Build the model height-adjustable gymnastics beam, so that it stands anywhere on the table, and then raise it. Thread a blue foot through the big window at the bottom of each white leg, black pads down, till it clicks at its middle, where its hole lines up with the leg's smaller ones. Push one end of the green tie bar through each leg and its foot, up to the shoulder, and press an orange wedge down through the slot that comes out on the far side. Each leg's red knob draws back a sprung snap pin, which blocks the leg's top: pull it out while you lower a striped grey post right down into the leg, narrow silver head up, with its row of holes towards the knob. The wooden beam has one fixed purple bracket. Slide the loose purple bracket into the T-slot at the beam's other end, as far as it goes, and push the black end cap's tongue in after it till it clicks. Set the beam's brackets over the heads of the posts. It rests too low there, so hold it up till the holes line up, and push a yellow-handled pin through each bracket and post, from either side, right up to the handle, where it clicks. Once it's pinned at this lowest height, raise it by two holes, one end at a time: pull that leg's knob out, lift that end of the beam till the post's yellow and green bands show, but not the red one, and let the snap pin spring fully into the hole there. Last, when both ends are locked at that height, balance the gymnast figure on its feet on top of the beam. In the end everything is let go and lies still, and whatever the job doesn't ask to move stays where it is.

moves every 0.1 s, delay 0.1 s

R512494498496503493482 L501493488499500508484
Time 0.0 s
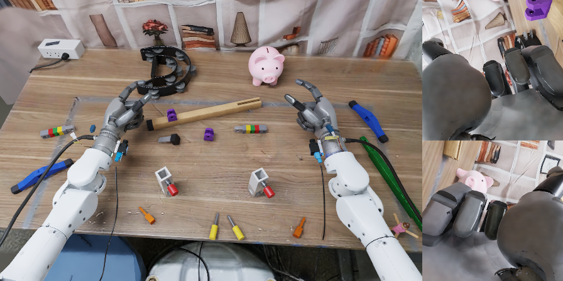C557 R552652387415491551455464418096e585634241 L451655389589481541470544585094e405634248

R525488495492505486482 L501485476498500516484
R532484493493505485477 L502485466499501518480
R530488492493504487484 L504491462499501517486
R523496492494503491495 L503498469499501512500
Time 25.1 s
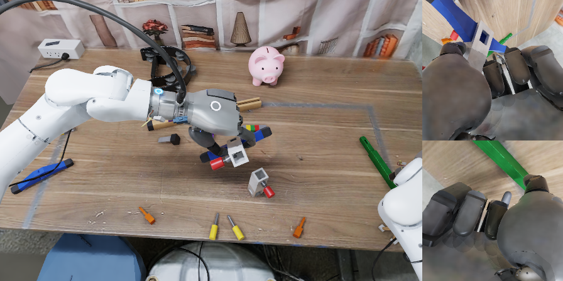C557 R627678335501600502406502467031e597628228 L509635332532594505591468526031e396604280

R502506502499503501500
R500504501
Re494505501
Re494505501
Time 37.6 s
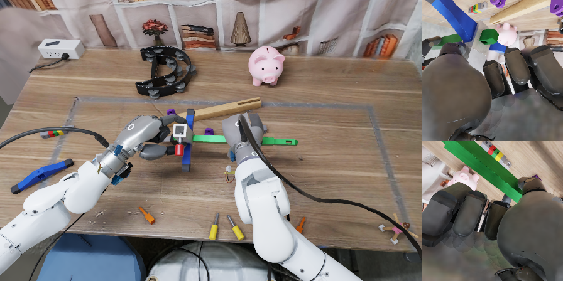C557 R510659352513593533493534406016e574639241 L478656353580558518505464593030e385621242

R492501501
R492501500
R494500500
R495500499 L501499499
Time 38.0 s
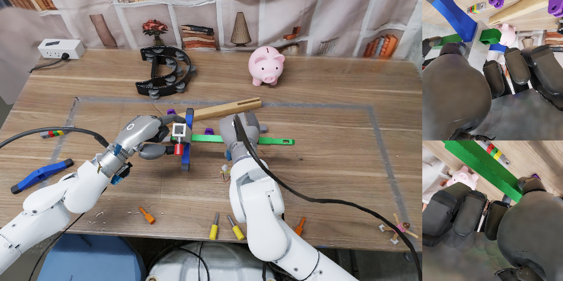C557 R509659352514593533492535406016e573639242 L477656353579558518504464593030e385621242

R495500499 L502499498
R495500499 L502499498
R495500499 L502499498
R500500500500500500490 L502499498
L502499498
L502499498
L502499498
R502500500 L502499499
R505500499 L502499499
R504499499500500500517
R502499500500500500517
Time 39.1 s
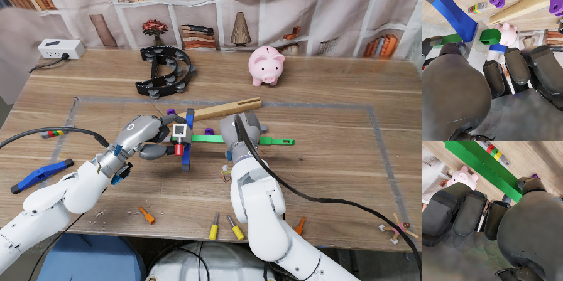C557 R509659352514593533493534406016e573639242 L478656353580558518505464593030e385621242

R502500500500500500511
R502501500 L498499502
R502502499 L498499502
R502503499 L498498502
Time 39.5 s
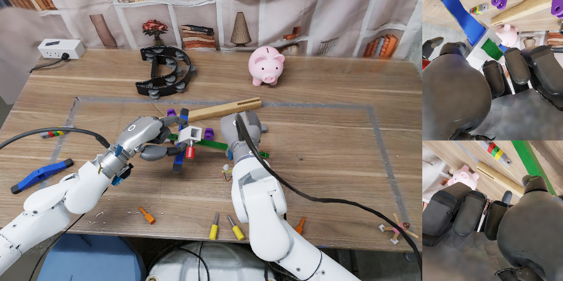C557 R510658352513593534493535407027e573639242 L478656352580558517505465593031e385621242

R501503499 L498499502
R501501499 L498499501
R501499498 L499500501
R502487494 L499511491499495499490
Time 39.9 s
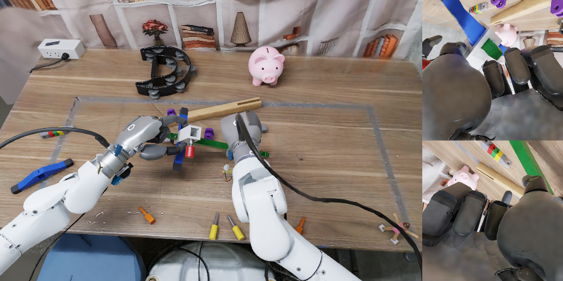C557 R510659352514593533493535406027e574639242 L478656353580558518505464593030e385621241

R503477491 L499522480499492498490
R502476493 L501525476498494498490
R501484497 L495524476498494498490
R501490499 L487524476498492498490
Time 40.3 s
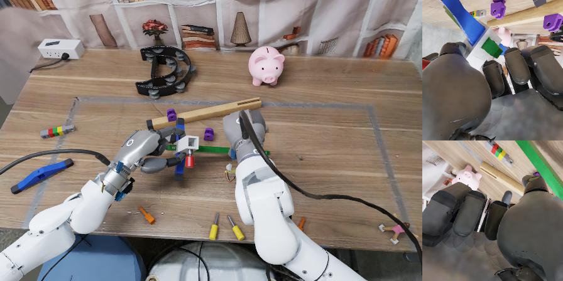C557 R511652349514593533492534406027e575639242 L476662347579555525495465593030e385622235

R501493499 L484526474497491499490
R501494500e495503496 L490518482498495500490
R500496501e494504494 L494514484494497499490
L493513485490497499490
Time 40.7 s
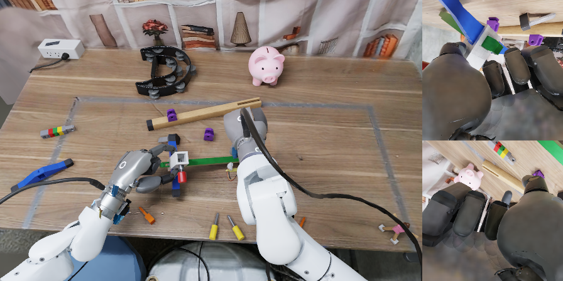C557 R511650349514593533493534406027e574639242 L471669340578554531484468594030e384622227

L494514483489498499490
L497510486492499499490
L498509489492499500490
L499508490491500500490
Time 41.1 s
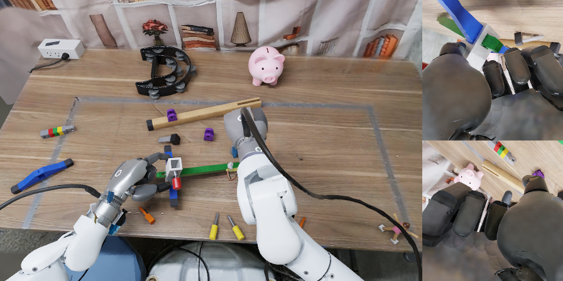C557 R511650349514593533493534406027e574639241 L468673335578557527480481596030e382620223

L500506491492500499490
Re495503494 L500506492493500499490
Re494504493 L500506492493500500490
R501502500 L500506492493501500490
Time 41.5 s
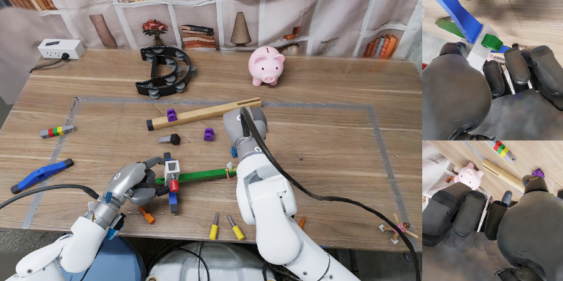C557 R511649349514593533493535406027e573640240 L468676333578558522479492597030e380617222

R501500500 L500505492493501500490
L500504495496500500490
L501502497
L501501497
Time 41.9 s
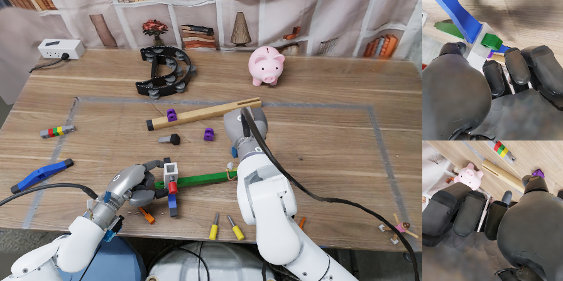C557 R511650349514593533493535406027e572640240 L467677331578560518479499598030e379615221

L501501498
L501501498
L501501499
L501501499
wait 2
L502509499501501493490
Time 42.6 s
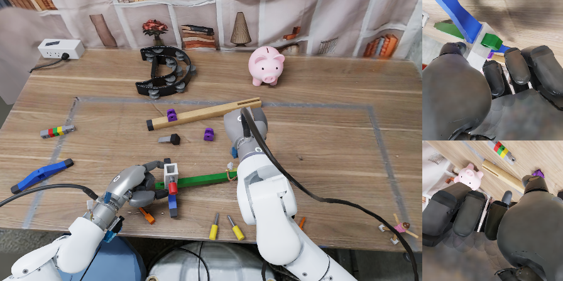C557 R511650349514593533493534406027e572640239 L467677331578560518479499598030e379616221

L504518500503502485490
L500520500501501490490
L497514502
L498503503501499500518
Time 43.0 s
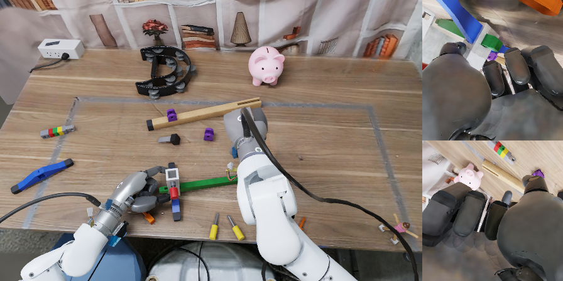C557 R511650349514593533493534406027e572640239 L469682330586549516481500598030e384622222

L499501502500499500518
L499501501500500500515
L499502500
L498503500
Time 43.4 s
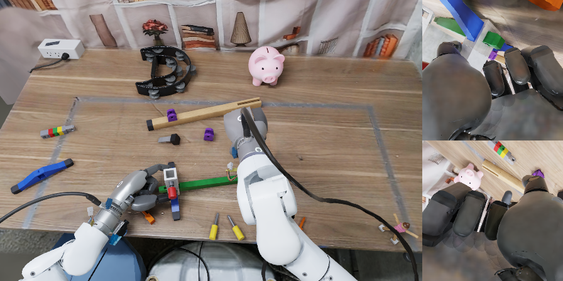C557 R511650349514593533493534406027e572640239 L469682331586548517481499598042e384622222

L498504499
L499504499
L498502499
L498500499
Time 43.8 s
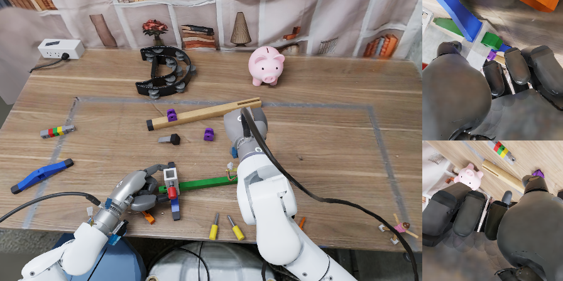C557 R511650349514593533493535406027e572640239 L468682331586549517481499598042e384622222

L492496497
L488492497
L487492498
L490493498
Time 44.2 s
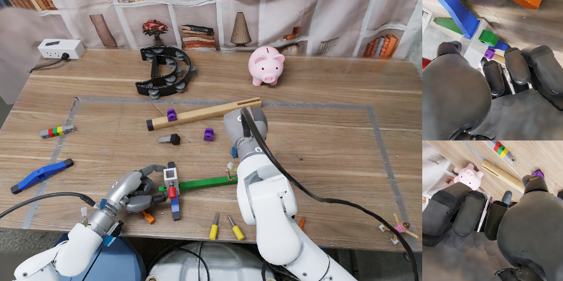C557 R511650349514593533493535406027e572640239 L465681330586549517481500598042e382620222

L492495498
L493495498
L494495499
L494495499
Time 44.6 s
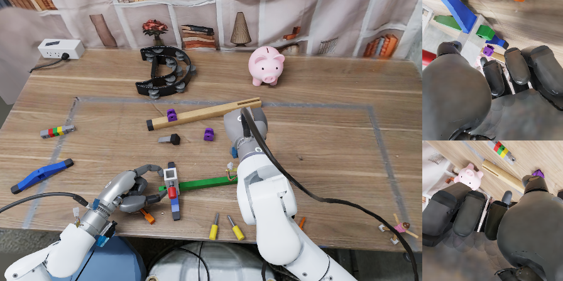C557 R511650349514593533493535406027e572640239 L462680329586549517481500598042e380618221

L494495499
L495496499
L497497500
L499498500
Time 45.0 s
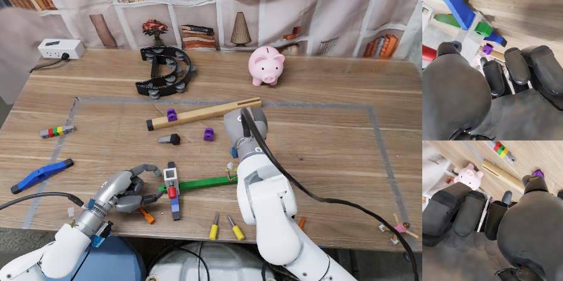C557 R511650349514593533493535406027e572640239 L460678329586549517481500598042e379616221

L500498501
L500498501
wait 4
R511490498500496500500 L497492492503503502496
R521480496500491500500 L493485483506507505500
R530470499501490499500 L492483480508509506500
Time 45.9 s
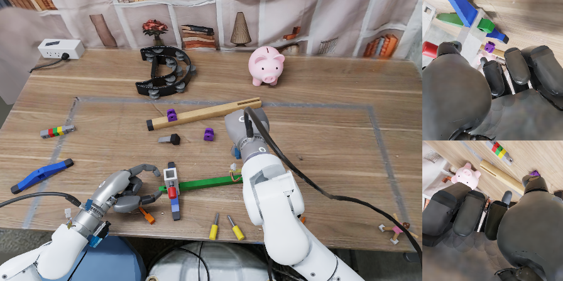C557 R513648347512594532497533406027e576639239 L459676327585550516484496599042e378614221

R520477501502495499500 L495491488504505503500
R523481503502495499500 L499495490504505503500
R527486500499490499500 L503493487506507505500
R540479505501490498500 L502491487507508506500
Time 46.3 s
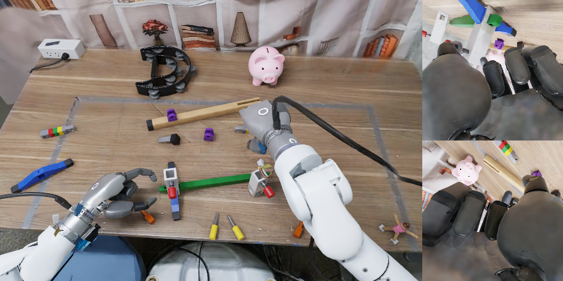C557 R521642346508594533510532406027e590631237 L458671321584554512494487599041e374608221

R528482505503495499500 L502494491505505504500
R523487505502496499500 L505494490506507505500e500500496
R518491500499491499500 L509492485509511507500e500499496
R519492504501496498500 L511489486512512508495
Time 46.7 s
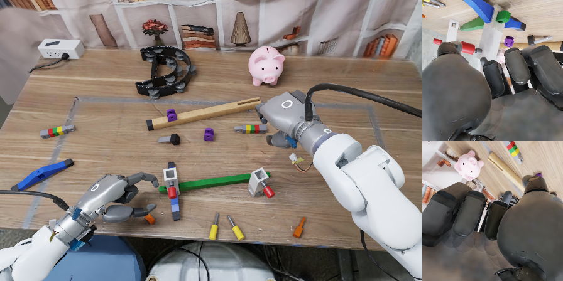C557 R530636345504594534521532408027e602622233 L460668316580559508507477597041e373605222

R512495505 L513490487512513508495
R502501501 L516491487511513508500
L517491489512513509500
L520492489512513508500e503506500
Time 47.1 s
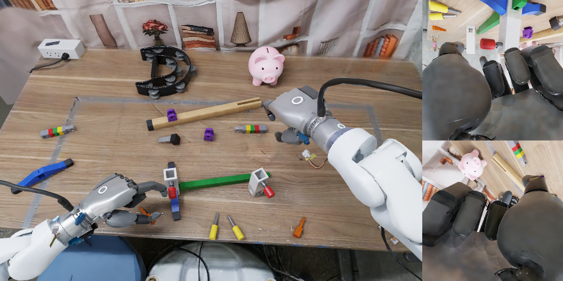C557 R533634346505594535523533408027e605618232 L465665309574567504529463588036e372603223

L521492490512513508500e505510499
L521493491512512508500
L521492492512512508500
L523494491512513508500
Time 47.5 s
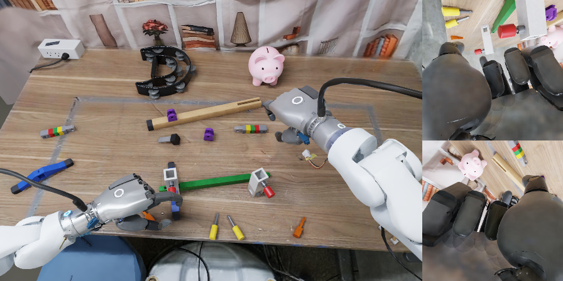C557 R533635347505594535523533408027e605618232 L473663304566575504549453573036e373605225

L525496491512514508500
L526497492512513508500e507513511
L527497492512513508500e507514512
L528497492511513507500
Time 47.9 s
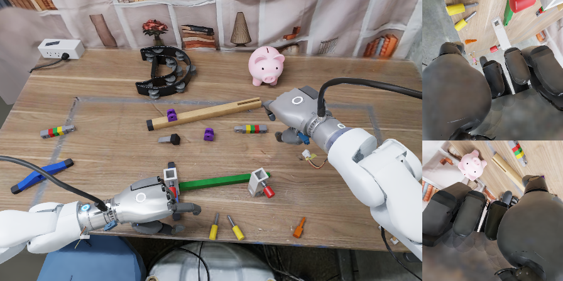C557 R534635347505594535523533408027e605618232 L483662300557582506568449553036e375608229

L529497493512513508500
L530498493512514508500
L531498493512514508500
L531500495512513508500
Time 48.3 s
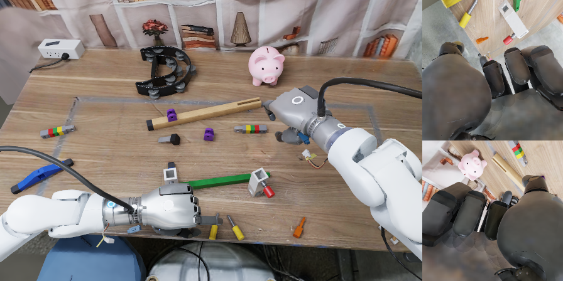C557 R534635347505594535523533408027e605618232 L494663296548587510582451530036e379614236

L532500494511513507500
L533501494511514508500
L533502495512514508500
L534503496512514508500
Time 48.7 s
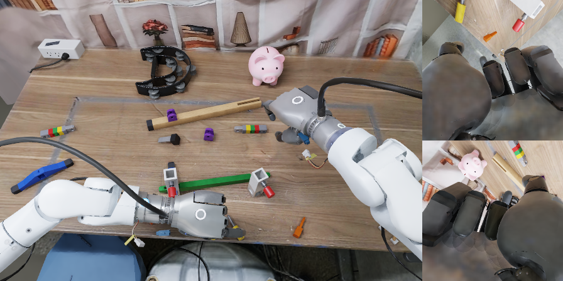C557 R534635347505594535523533408027e605618232 L506664294540590517591459506036e386620247

L535505496512514508500
L537506497512514508500
L537508498512514508500
L536510499511513508500
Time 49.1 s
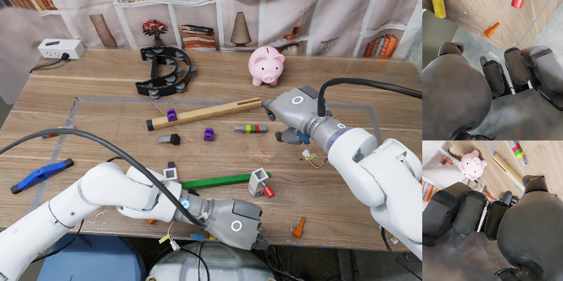C557 R534635347505594535523533408027e605618232 L519667292534590526594471481036e399625260

L535512500510512508500
L525509500507508505500
L524510501506508505500e523491526
L528515503508509507500e529488531
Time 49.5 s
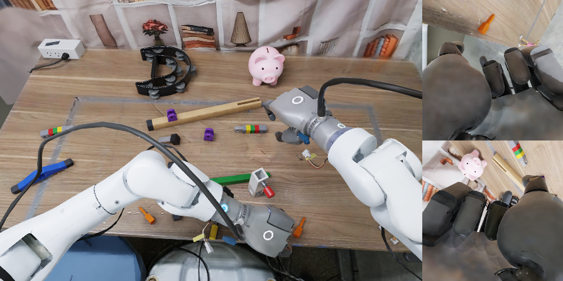C557 R534635347505594535523533408027e605618232 L532670292530589533592482464036e413626271

L529513503508509506500
L523514503505507505500
L517514504504505504500
L514512504503504503500
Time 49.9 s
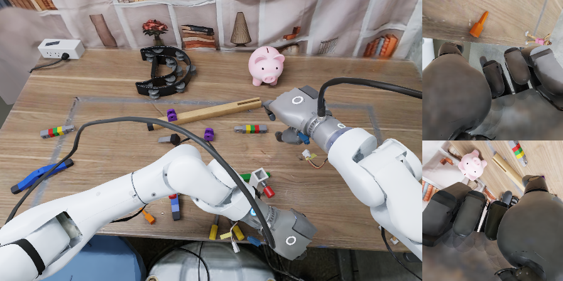C557 R534635347505594535523533408027e605618232 L542676293528588539588493453036e424622280

L512509502502503502500e512490513
L511507503502503502500e510490512
L507507503502503502500
L507506502502502501500
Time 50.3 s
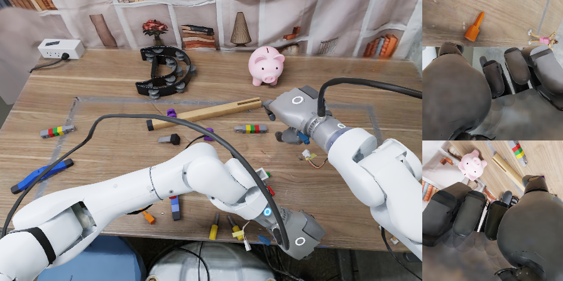C557 R534635347505594535523533408027e605618232 L547679294527587540586497449036e430619284

L506505502
L507504501501501501500
L505504502
L504503502501501501500
